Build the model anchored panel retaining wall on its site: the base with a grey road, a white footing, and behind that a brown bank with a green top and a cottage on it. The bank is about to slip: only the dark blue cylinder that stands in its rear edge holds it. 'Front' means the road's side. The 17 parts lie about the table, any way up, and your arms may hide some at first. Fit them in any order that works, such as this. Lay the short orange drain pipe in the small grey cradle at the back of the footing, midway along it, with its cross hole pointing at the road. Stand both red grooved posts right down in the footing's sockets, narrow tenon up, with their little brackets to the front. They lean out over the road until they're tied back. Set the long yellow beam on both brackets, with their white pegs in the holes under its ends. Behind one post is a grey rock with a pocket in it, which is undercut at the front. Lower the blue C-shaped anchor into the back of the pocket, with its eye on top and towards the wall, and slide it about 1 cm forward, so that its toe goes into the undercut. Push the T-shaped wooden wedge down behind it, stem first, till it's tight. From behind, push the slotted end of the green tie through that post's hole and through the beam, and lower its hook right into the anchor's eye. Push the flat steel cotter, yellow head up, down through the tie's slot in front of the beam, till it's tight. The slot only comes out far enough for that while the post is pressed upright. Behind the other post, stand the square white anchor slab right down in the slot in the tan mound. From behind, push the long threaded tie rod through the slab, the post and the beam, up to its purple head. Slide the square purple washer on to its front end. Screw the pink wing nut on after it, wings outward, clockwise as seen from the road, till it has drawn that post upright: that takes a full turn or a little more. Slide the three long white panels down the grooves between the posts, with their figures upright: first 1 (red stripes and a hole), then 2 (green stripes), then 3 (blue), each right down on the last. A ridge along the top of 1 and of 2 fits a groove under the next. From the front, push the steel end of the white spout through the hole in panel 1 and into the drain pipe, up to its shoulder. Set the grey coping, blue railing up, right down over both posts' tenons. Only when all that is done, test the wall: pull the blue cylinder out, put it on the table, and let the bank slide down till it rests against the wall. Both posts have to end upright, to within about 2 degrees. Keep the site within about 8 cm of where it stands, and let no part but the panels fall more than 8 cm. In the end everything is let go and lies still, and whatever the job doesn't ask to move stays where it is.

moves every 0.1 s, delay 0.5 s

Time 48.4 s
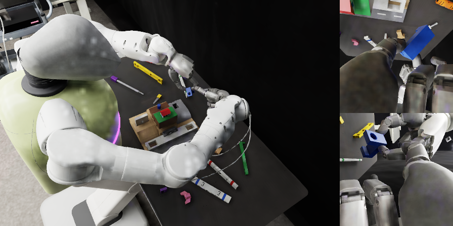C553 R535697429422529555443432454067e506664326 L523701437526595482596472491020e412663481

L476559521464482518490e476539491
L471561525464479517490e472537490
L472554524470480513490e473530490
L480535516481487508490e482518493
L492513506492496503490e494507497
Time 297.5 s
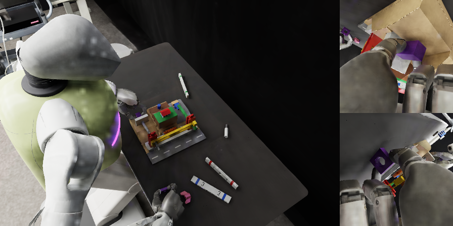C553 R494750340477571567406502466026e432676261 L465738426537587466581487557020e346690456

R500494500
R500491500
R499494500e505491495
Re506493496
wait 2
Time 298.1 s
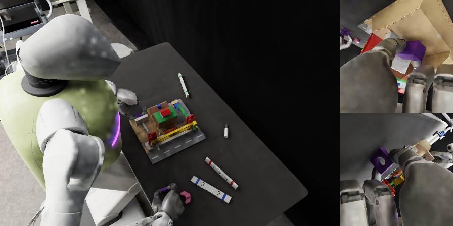C553 R495749340477571567406502466026e432675261 L465738426537587466581487557020e346690456

hold
R501498510501499500490e504503501
R502493535502497500490e515510504
R500486561504495501490e527516508
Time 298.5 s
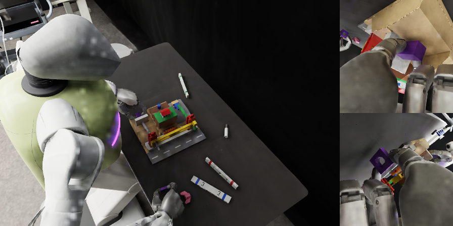C553 R494747340477571567406502466026e433673260 L465738426537587466581487557020e346690456

R496480572503493501490e535517511
R492477567501492500490e536514511
R490480551500493499490e531509510
R492487530499496499490e520504506
R497495511e508501502
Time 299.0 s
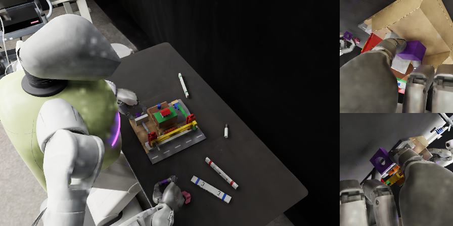C553 R494745350475569568407503463026e437675261 L465738426537587466581487557020e346690456

R500499502
hold
hold
hold
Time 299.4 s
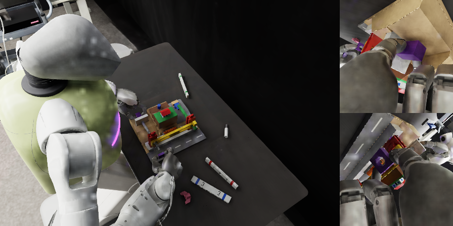C553 R491737375468568566411503454026e450681265 L465738426537587466581487557020e346690456

R499500501501500501490
R498500503
R498500503
R499500503501499500490
R499500504
R499499503501500501490
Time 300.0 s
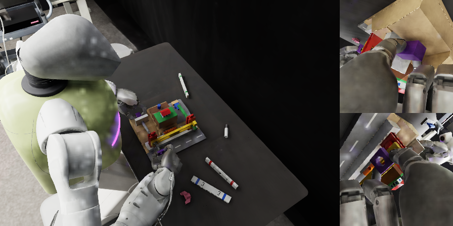C553 R491736377468568566411503454026e452681266 L465738426537587466581487557020e346690456

R498499503
R498500504501500501490
R498500503
R498500503
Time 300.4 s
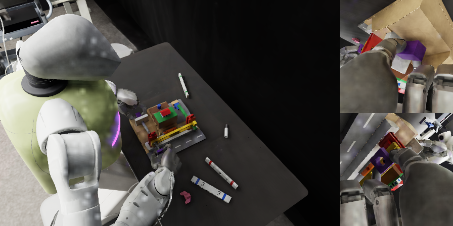C553 R490736378467567567412503453026e452682266 L465738426537587466581487557020e346690456

R498500503
R499500502501501500490
R499500502
R498500503
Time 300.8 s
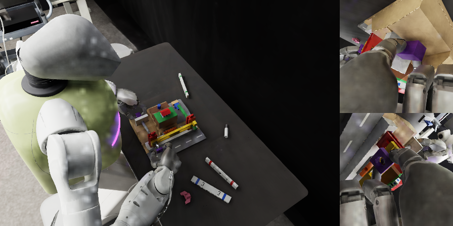C553 R490736379466566567411502454026e451683267 L465738426537587466581487557020e346690456

R499500503
R499500503
R499500503
R498500503
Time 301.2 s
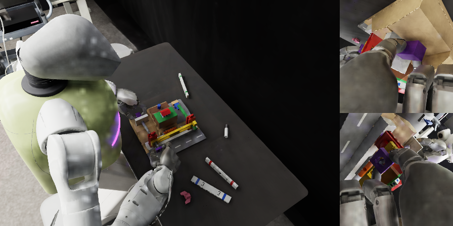C553 R489736380466565568411502454026e451684268 L465738426537587466581487557020e346690456

R498500503
R498500503
R499500503
R499500503
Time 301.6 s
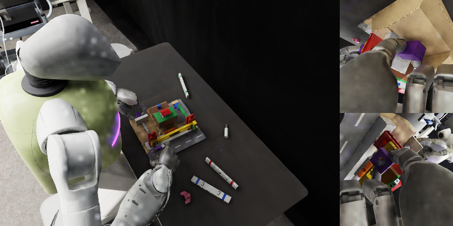C553 R488736381467565568411503454026e450685268 L465738426537587466581487557020e346690456

R497500503
R497500503
R498500502
R498500503
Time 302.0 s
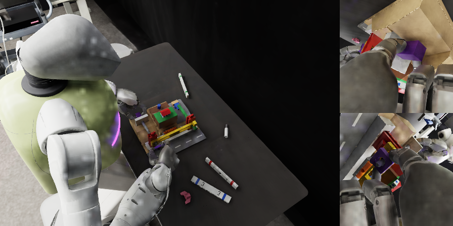C553 R488736382467565568411503454026e450685269 L465738426537587466581487557020e346690456

R498500504
R497500504
R498500502
hold
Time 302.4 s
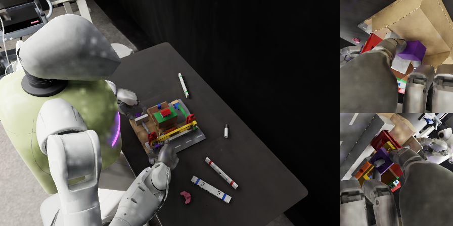C553 R487736384467565569411503455026e450686269 L465738426537587466581487557020e346690456

hold
hold
hold
R500500500500500500514
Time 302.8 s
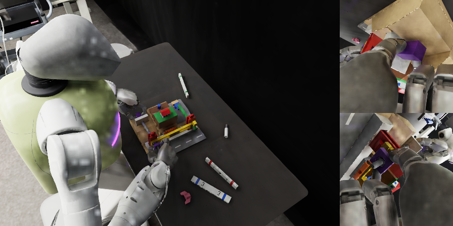C553 R487736385467565568411503454026e450687270 L465738426537587466581487557020e346690456

R500500500500500500508
R500500500500500500508
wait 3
R500501499500500500510
R500502498500500500510
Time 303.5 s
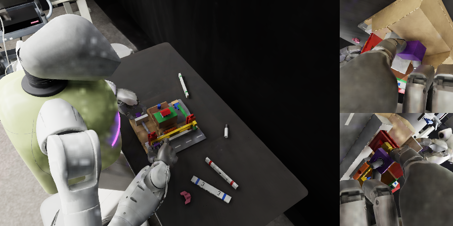C553 R487736385467565568411503454029e450687270 L465738426537587466581487557020e346690456

R501493497500500500506
R502483497
R502480496500500500528
R502481496500500500528
R501490498500500500515
R500498499
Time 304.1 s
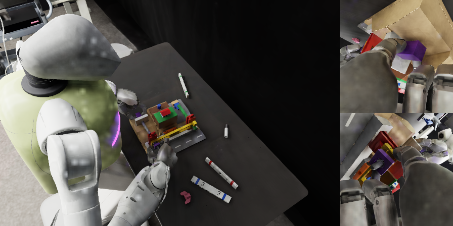C553 R486736385467565569411503454037e450687269 L465738426537587466581487557020e346690456

hold
hold
hold
R503500499e497501500
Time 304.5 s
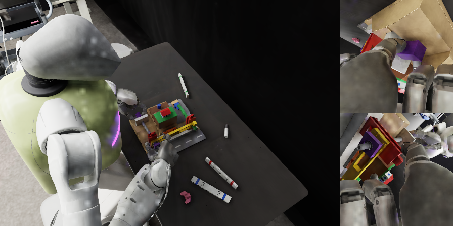C553 R487728383467564569411503454064e451683267 L465738426537587466581487557020e346690456

R510501494500503498500e489505501
R518503486500506496500e477508502
R525506476499509496500e466510503
R529512463496511495500e458510505
R528518447493513496500e452506506
R524523432490515498500e449501507
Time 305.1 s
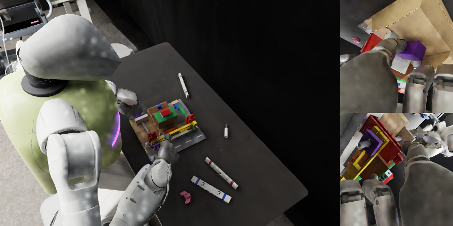C553 R489728383468565569411504455065e449683267 L465738426537587466581487557020e346690456

R516526422487516499500e449497509
R506526419486515501500e452493510
R497523424487513503500e459491509
R492517438489511503500e469491508
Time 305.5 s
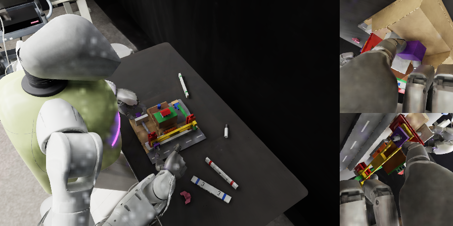C553 R500732369483570570406509467065e435686268 L465738426537587466581487557020e346690456

R493509461493507502500e481494505
R497503485497502501500e493498502
R499501497
hold
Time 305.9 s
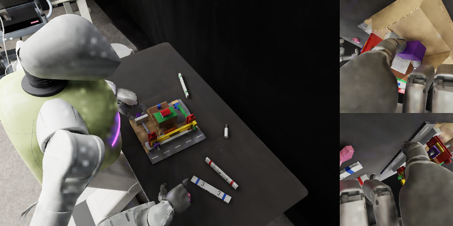C553 R505742337497582557401505487065e415685272 L465738426537587466581487557020e346690456

hold
hold
R500506500
R500512499
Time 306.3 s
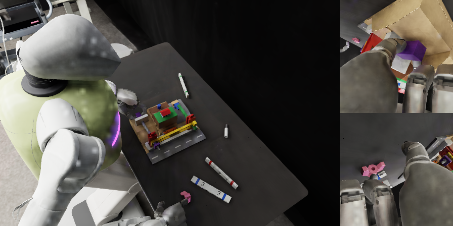C553 R503745323499587550400502495065e408683274 L465738426537587466581487557020e346690456

R501510499
R501509500e507496493
R500510501e508495492
R500508500
R500505500
R504502501
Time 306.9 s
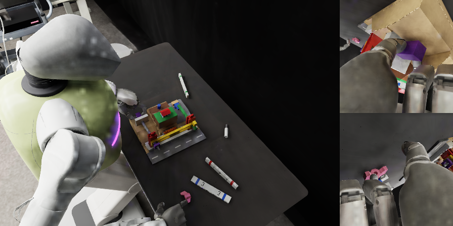C553 R503748323499587550400502495065e408684274 L465738426537587466581487557020e346690456

R508500501
R509500500e511498493
R508500499e511497492
R508500499
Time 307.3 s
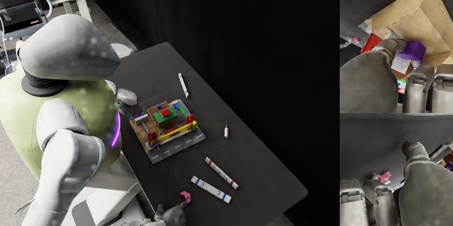C553 R503752323499587550400502495065e411683272 L465738426537587466581487557020e346690456

R509500501
R508500502
R508500502
R508500502
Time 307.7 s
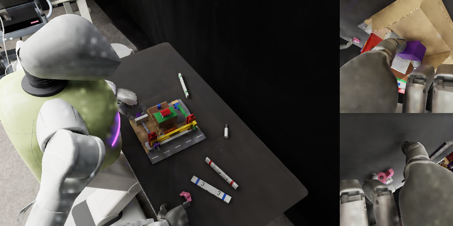C553 R506752323499587550400502495065e414684271 L465738426537587466581487557020e346690456

R507500503
R506500504
R506500504
R503497501
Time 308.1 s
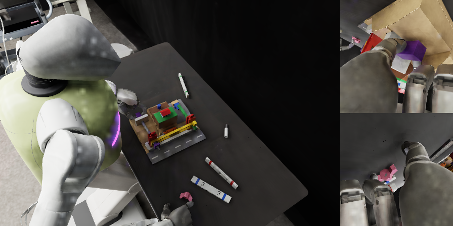C553 R509752323499587550400502495065e417684270 L465738426537587466581487557020e346690456

R499494499
R499489499
R501485500
R503490502
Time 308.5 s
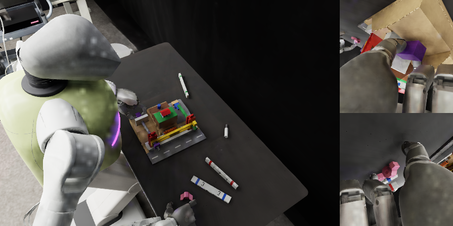C553 R512752324499587550400502495065e419686270 L465738426537587466581487557020e346690456

R505495504
R505497504
R505497504
R505497504
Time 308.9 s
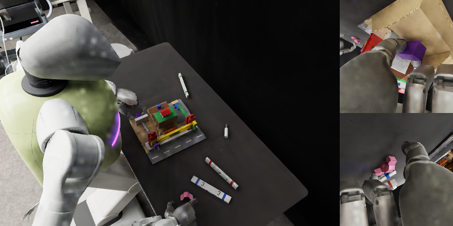C553 R512749324499587550400502495065e419685270 L465738426537587466581487557020e346690456

R504498503
R503498502
R503498502
R503498503
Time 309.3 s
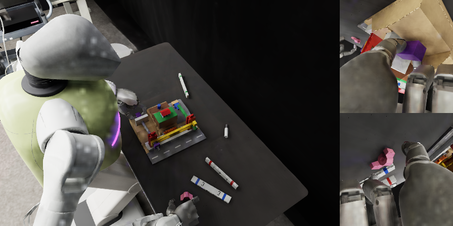C553 R514746326499587550400502495065e420685270 L465738426537587466581487557020e346690456

R503498503
R503498502
R503498502
R503499502
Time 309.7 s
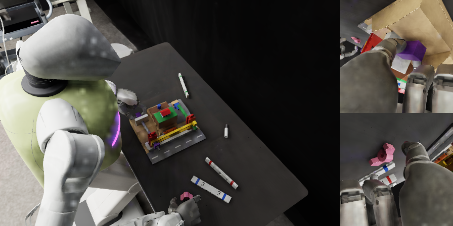C553 R516745327499587550400502495065e421686270 L465738426537587466581487557020e346690456

R503499503
R503498503
R503498502
R503498502
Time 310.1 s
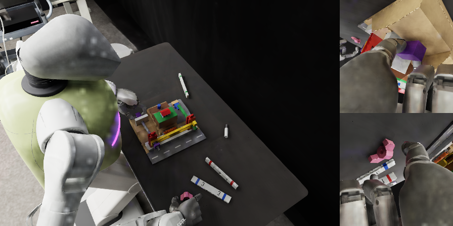C553 R517745328499587550400502495065e423686270 L465738426537587466581487557020e346690456

R502499501
hold
hold
hold
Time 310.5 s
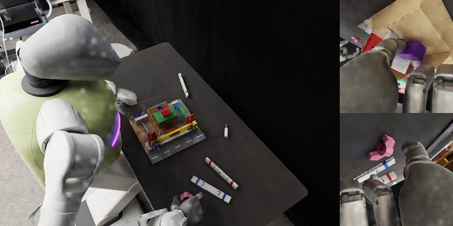C553 R518744329499587550400502495065e424687270 L465738426537587466581487557020e346690456

hold
R499505502501502500500
R497511504501503500500
R497511504500503500500
R499511503
R500512502
R500510502500500500492
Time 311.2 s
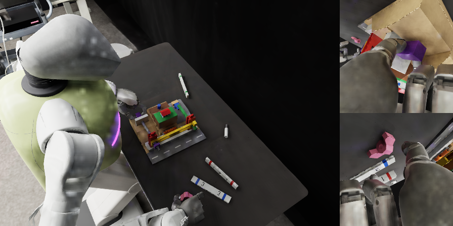C553 R519744329500586550400502495065e424687270 L465738426537587466581487557020e346690456

R500507502500500500492
R500506501500500500493
R500506501
R500503501
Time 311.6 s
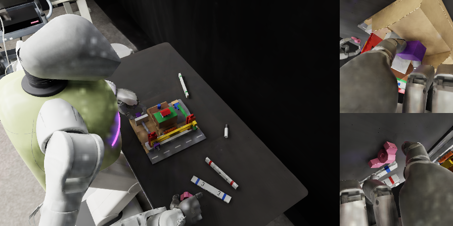C553 R518749331501586550400502499065e423689272 L465738426537587466581487557020e346690456

hold
R500499500500500499460
R500500500500500499460
R500500500501500500460
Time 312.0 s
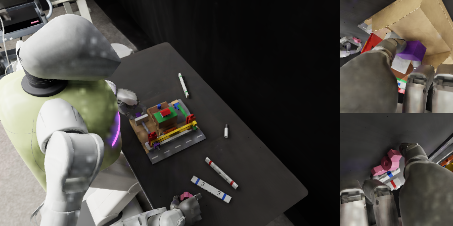C553 R518752331501586550400502499058e424690273 L465738426537587466581487557020e346690456

R500500500501500500460
R500500500500500500460
R500498500
R500497500
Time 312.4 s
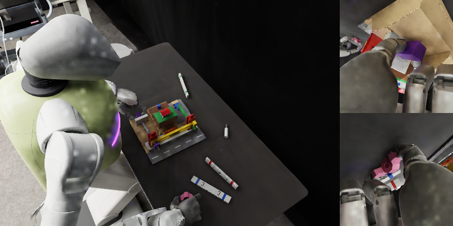C553 R518753331501586550400502499047e424690273 L465738426537587466581487557020e346690456

R500493500
R500490500
R500479500
R500469500
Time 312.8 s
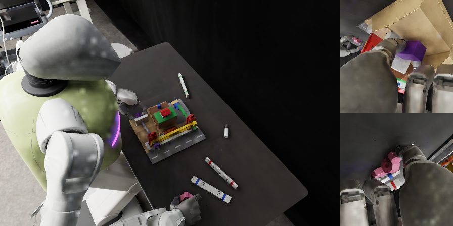C553 R518753331501586551400502499047e424690273 L465738426537587466581487557020e346690456

R500466500
R500466499
R500481499
R500495500
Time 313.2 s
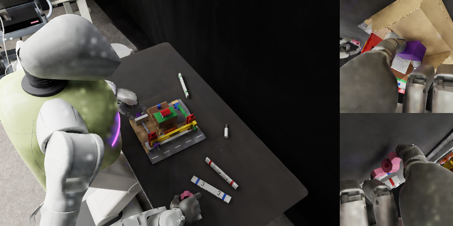C553 R518749331501586551400502499047e423689272 L465738426537587466581487557020e346690456

hold
hold
R500500506500498499490e504499498
R500501523499493497490e517496492
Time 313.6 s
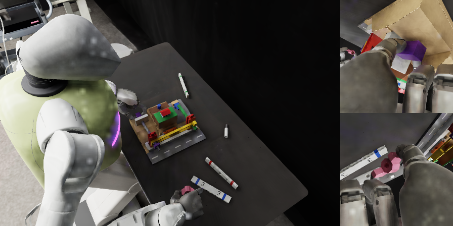C553 R518735331501586551400502499047e421687271 L465738426537587466581487557020e346690456

R498502541497486495490e533492487
R492504550496482493490e545487484
R485507548495481493490e550480485
R479511539494481494490e550476487
R477513526494483494490e544475491
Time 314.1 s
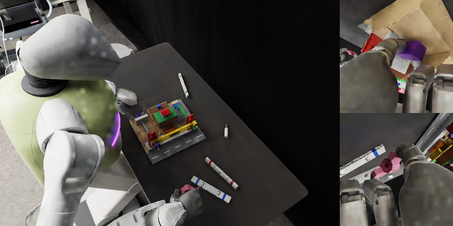C553 R518735334500586550400503496047e424686269 L465738426537587466581487557020e346690456

R480512514495487496490e534478494
R487507506497492498490e521485497
R496502501499497499490e508494499
hold
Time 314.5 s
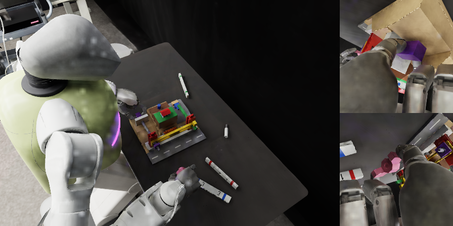C553 R513738354496589545405510470047e441680264 L465738426537587466581487557020e346690456

hold
hold
hold
R498500504e502500500
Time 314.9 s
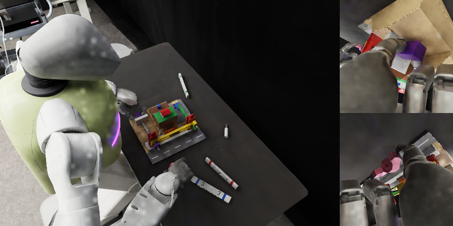C553 R506742359493592538412512455047e454672261 L465738426537587466581487557020e346690456

R494498512503499498490e507499501
R489496520506498497490e513496502
R484496524508497497490e518494503
R481495522508497497490e520491503
R481494517508499497490e519489503
R483495511507500498490e516489502
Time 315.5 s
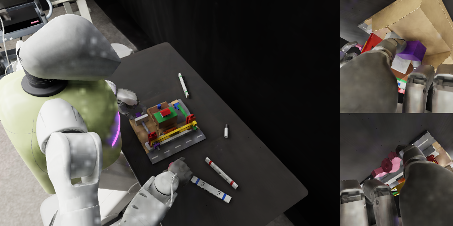C553 R505742361494592539412513454047e455672262 L465738426537587466581487557020e346690456

R487496505505500499490e512491502
R493497502e507494501
R498499501e503498501
hold
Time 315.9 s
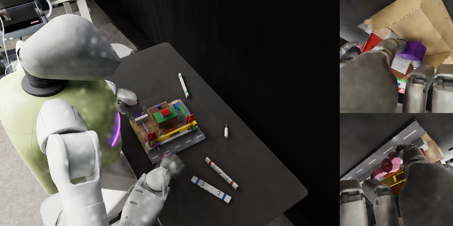C553 R498740370496587549414523454047e462669263 L465738426537587466581487557020e346690456

hold
hold
hold
R500500501
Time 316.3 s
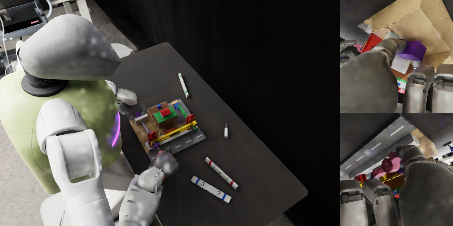C553 R493738372497584554415526455047e466666263 L465738426537587466581487557020e346690456

R499500503501500500490
R498500504
R498500502
R498500502
R498500503
R498500504
R498500504
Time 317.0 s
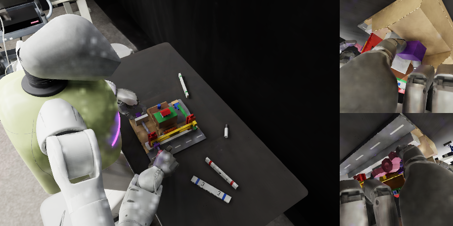C553 R493738373498583555415527455047e466667263 L465738426537587466581487557020e346690456

R498500504
R499500502
R498500502
R498500503
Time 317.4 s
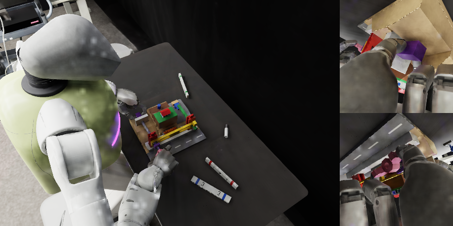C553 R492738374498583555415527455047e466668264 L465738426537587466581487557020e346690456

R498500503
R498500503
R498500503
R498500502
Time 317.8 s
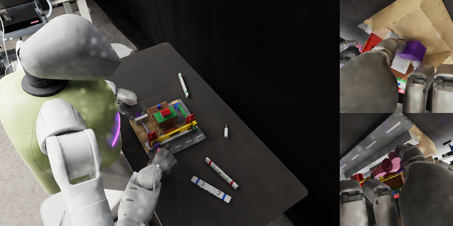C553 R492738375498583555415527455047e465669264 L465738426537587466581487557020e346690456

hold
hold
hold
hold
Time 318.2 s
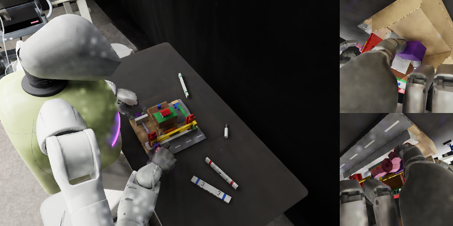C553 R491738376498583555415527455047e465670264 L465738426537587466581487557020e346690456

R499500502
R499500503
R499500502
R499500501
R499500501
R499500502
hold
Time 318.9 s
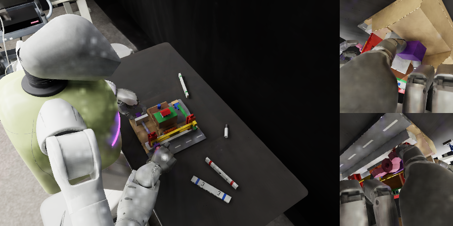C553 R491738377497583555415527455047e465671265 L465738426537587466581487557020e346690456

R499500501
R500500500
hold
hold
